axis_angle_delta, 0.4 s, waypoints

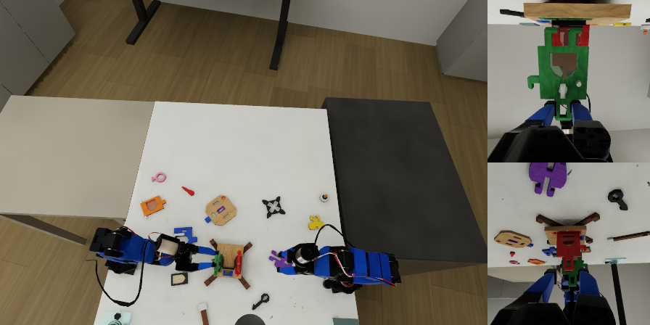R -1 -126 143, 2 74 -67, -100 4 1, 27. L 4 54 115, -2 -100 -1, 100 -2 -2, 19. Camera -90 -19 824, 47 2 -88, 8 -100 2

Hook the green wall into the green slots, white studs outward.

right position: 0.0 0.0 0.0; gripper: 2.7
left position: 0.1 -0.1 -0.8; rotation: 0.35 -0.01 0.94 0.3; gripper: 0.0
